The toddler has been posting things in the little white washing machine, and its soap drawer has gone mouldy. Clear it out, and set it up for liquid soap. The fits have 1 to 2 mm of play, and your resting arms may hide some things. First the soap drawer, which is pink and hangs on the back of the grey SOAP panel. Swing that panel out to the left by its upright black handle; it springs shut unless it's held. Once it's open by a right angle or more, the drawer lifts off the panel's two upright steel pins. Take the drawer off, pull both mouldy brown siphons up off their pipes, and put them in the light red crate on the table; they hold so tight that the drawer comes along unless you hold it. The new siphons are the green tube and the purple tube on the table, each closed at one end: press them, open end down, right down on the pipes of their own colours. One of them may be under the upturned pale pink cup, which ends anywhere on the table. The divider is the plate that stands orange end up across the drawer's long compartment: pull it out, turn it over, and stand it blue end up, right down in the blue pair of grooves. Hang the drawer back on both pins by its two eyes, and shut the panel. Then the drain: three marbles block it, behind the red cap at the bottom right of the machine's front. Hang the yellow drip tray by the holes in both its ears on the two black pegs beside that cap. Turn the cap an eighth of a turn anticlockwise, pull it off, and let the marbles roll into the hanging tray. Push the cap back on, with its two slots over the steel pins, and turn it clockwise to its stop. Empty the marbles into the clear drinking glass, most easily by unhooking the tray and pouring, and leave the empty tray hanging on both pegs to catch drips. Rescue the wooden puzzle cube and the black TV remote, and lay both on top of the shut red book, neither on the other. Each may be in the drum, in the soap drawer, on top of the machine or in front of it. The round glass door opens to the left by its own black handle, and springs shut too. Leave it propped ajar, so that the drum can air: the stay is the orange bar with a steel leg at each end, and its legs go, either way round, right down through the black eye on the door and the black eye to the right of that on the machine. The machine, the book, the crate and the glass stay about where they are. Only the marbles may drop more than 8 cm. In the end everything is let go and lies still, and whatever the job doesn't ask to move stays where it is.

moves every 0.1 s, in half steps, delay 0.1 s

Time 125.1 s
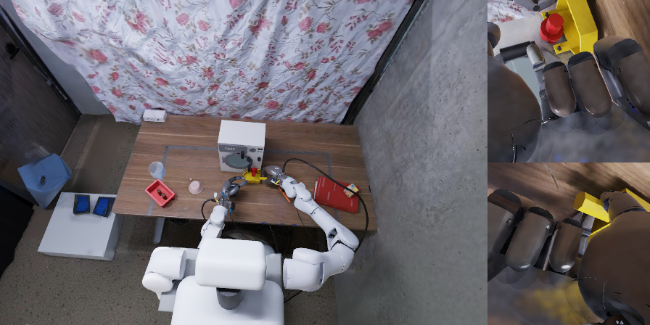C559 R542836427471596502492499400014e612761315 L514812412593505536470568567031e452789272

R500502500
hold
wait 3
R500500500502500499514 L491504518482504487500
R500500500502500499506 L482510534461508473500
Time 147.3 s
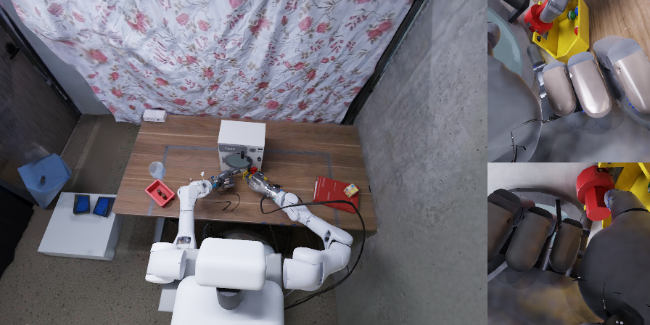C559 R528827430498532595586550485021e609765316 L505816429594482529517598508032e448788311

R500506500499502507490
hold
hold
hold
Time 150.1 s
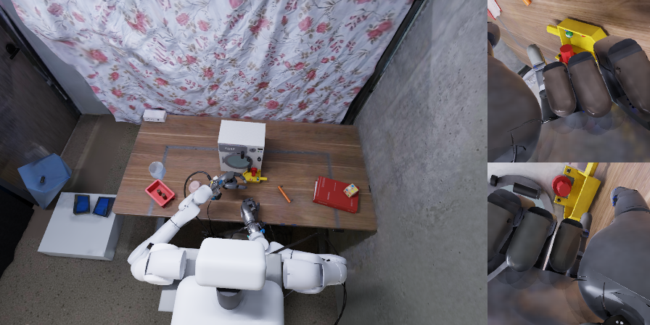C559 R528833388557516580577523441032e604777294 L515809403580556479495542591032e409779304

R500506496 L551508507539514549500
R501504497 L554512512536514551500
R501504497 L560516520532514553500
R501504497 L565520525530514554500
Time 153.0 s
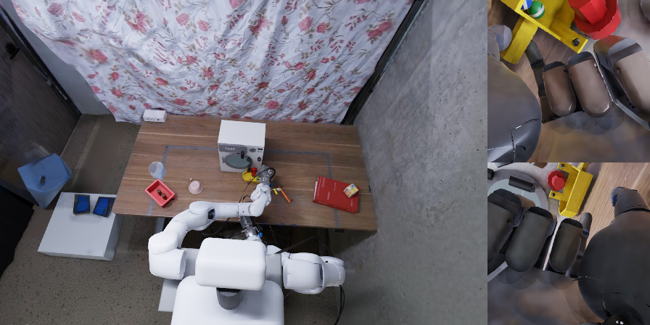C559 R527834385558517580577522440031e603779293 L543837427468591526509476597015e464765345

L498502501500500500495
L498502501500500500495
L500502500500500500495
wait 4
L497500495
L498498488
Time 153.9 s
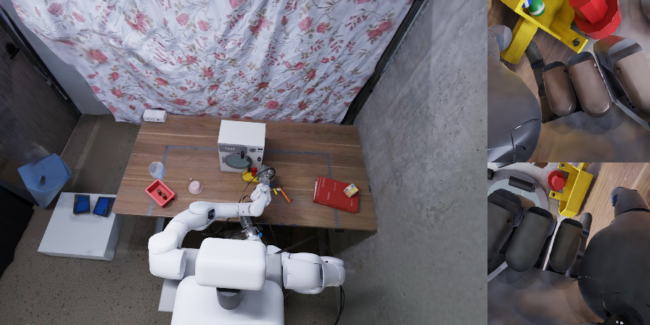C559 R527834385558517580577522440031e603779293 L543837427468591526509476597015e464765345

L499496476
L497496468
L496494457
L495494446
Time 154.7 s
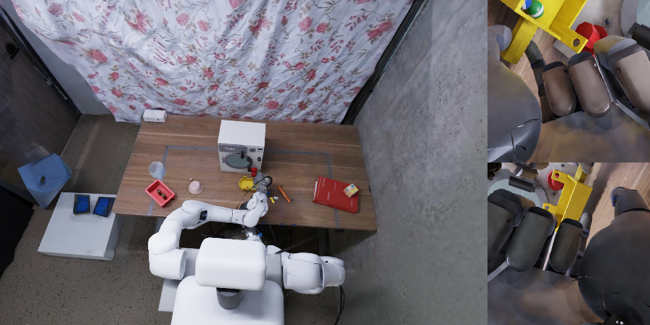C559 R527834385558517580577522440031e603779293 L537834413467591524508477597015e455765347

L433430497503498496490e417484514
L430436500502496495490e415492501
L421450505500492491490
L416454512501490488490
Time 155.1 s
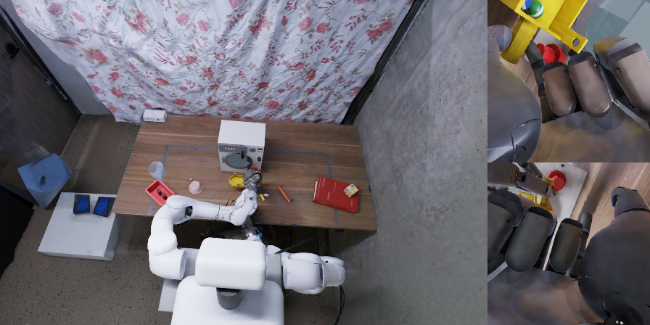C559 R527834385558517580577522440031e603779293 L522821412468592524506477597015e437761350

L406458520500486487490
L402462524501484484490e413502464
L401466527501482484490e417508453
L401472522501482484490
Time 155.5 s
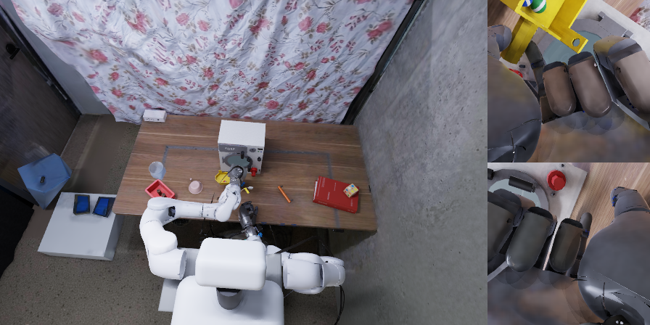C559 R527834385558517580577522440031e603779293 L502814416475595521494477597015e420759346

L403472526501482484490
L402470529501482484490
L406470531501482484490e438492451
L407470533502482486490e446494449
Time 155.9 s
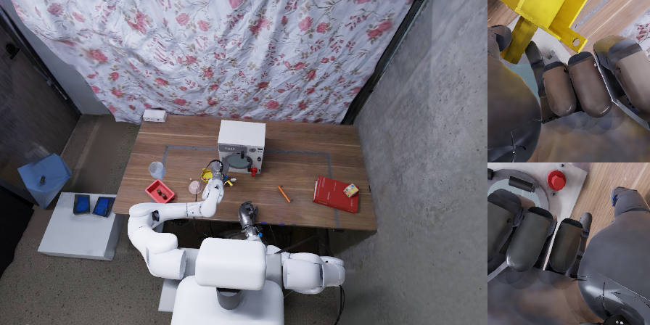C559 R527834385558517580577522440031e603779293 L482810421483597517479479596015e405757338

L408474532500484487490
L408474536500484487490
L410474540502484486490
L413474541502484487490
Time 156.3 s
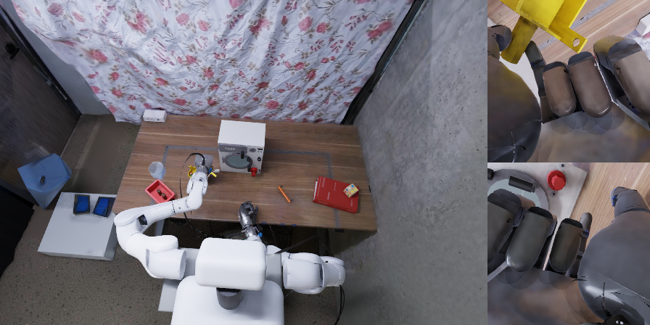C559 R527834385558517580577522440031e603779293 L464806428491599514466483593015e396754330

L413476541502484487490
L415478544502484487490e478490471
L411478546501484488490e483490475
L412478544501484488490
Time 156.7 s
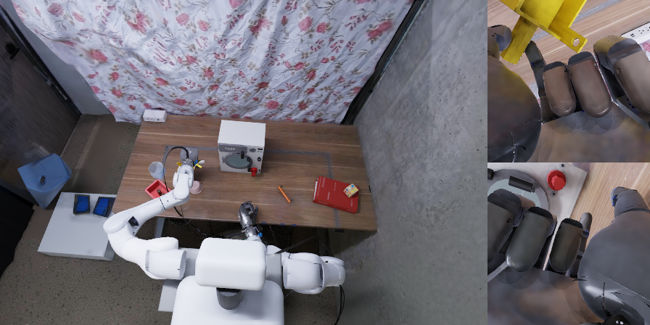C559 R527834385558517580577522440031e603779293 L447804436499599513455488589015e390750324

L410476544503484489490
L413478545502484487490
L411480546501484488490
L411478546501484488490
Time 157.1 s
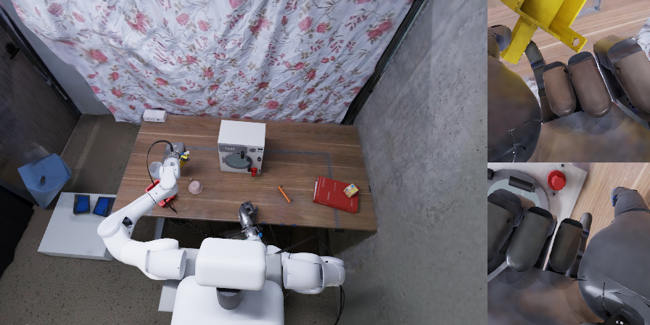C559 R527834385558517580577522440031e603779293 L430801444507599513445493583015e387748322

L410476544501484488490
L410478544502484490490
L445484529502490495490
L482486514
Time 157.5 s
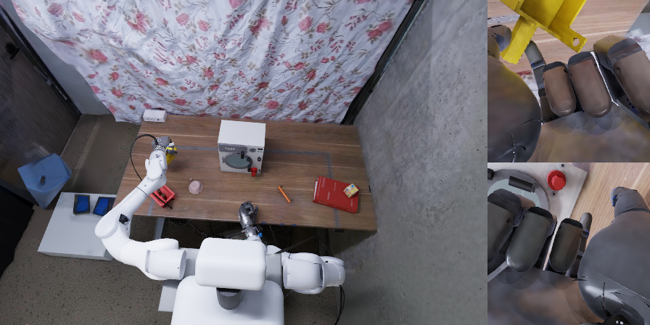C559 R527834385558517580577522440031e603779293 L414799452513598513436498577015e387746322

L505492504
L505494502
L505494502
L504494503
L503496501
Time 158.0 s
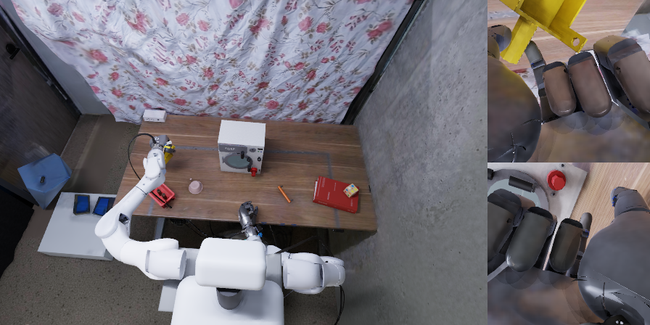C559 R527834385558517580577522440031e603779293 L412798453513598514436498577015e387745322

hold
hold
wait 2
L483490498512490485490
L465482493525480469490
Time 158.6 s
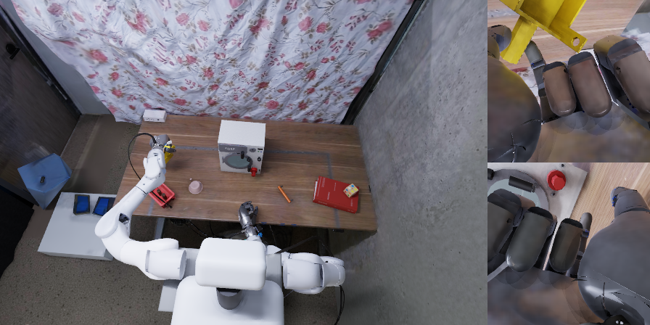C559 R527834385558517580577522440031e603779293 L413796453516597516435498576015e386746321

L449484488527474466490
L450486486524474465490
L455484487526476464490
L453482488526476464490
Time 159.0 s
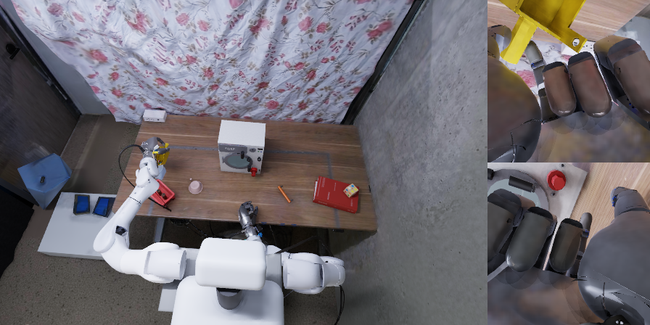C559 R527834385558517580577522440031e603779293 L405792452534586539423501564015e386753310

L451488485526476464490
L452490482527476466490
L454496477529478469490
L458500475530480471490
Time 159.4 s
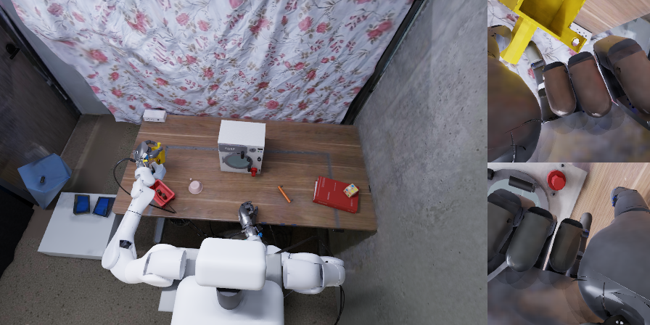C559 R527834385558517580577522440031e603779293 L396788450545566561415510552015e392765299

L461506468528482472490
L464510465527482474490
L465512464528486476490
L468514465528490476490
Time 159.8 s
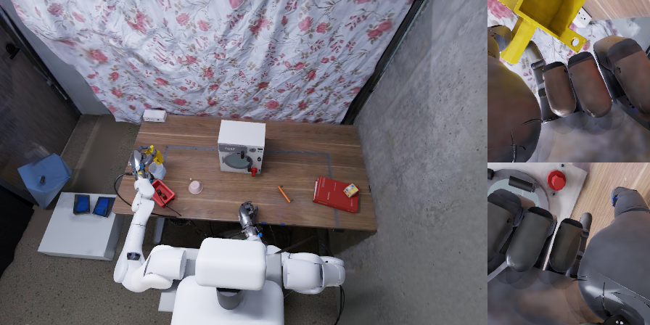C559 R527834385558517580577522440031e603779293 L390787445546544577412515545015e400774291

L467514463528492476490
L469512462531496477490
L469514462532498479490
L469516462529498478490
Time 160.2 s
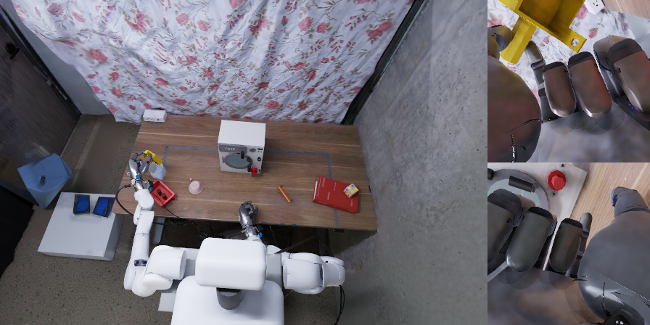C559 R527834385558517580577522440031e603779293 L384788437549514586413519546015e409781286

L483512480516498487490
L493506495
hold
hold
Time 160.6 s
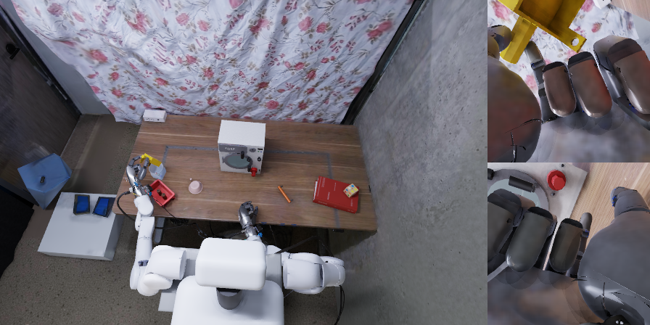C559 R527834385558517580577522440031e603779293 L381790433549503587414521547015e412783286

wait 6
L514486522481500512490
L527472542463502524490
L543454548457510534490
L546462550454514537490
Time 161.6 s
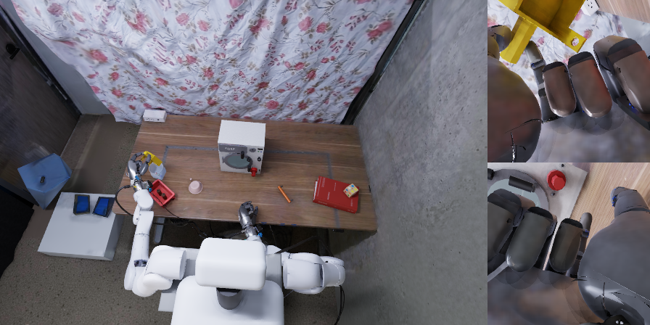C559 R527834385558517580577522440031e603779293 L384788439548524584413521544015e407779287

L554478546453520540490
L563482546456524541490
L572492530458528545490
L581500516461532545490
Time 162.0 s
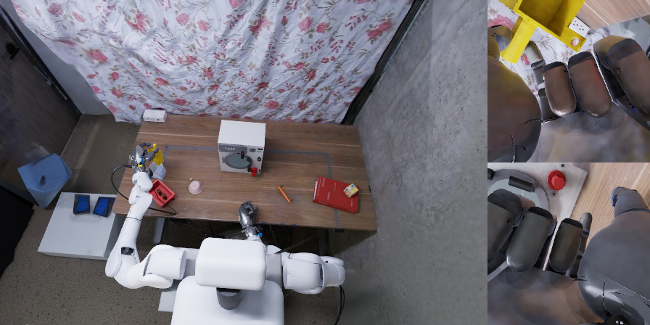C559 R527834385558517580577522440031e603779293 L395785447546563563415512551015e393766296

L588510499463536546490
L593516488466536547490
L597522479471534544490
L602524474477532542490
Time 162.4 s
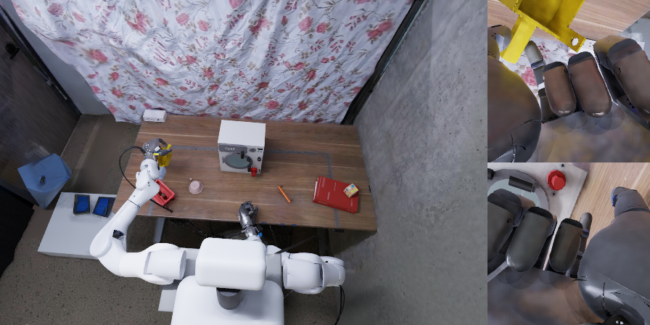C559 R527834385558517580577522440031e603779293 L413788446533589533427502569015e384750308

L605528468484530538490
L608530464490528532490
L610536456494526528490
L613540452498522526490
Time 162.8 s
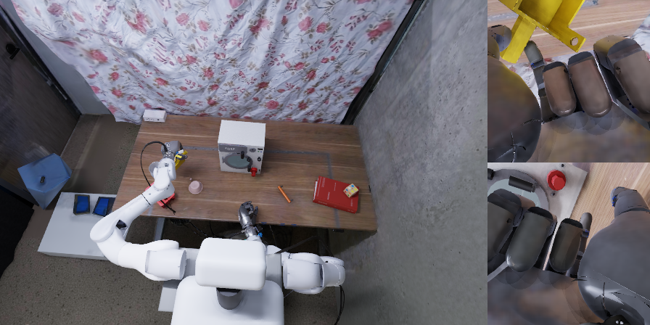C559 R527834385558517580577522440031e603779293 L431792441515597519442493581015e384744317

L617544448497522524490
L619544447496524522490
L616540451497524524490
L615540453499522523490
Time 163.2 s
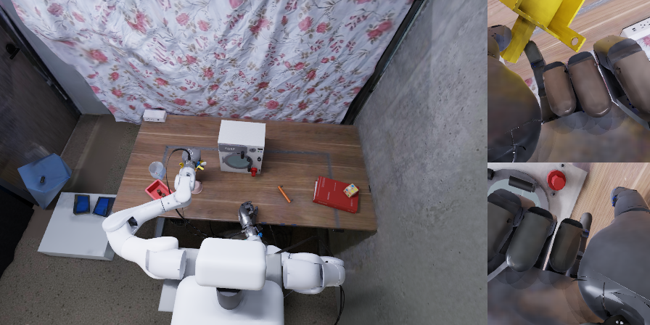C559 R527834385558517580577522440031e603779293 L456800430498599517459484590015e391750326

L617540457498522522490e562544542
L616542458498522522490e569548536
L616540462497520520490
L615538465497520520490
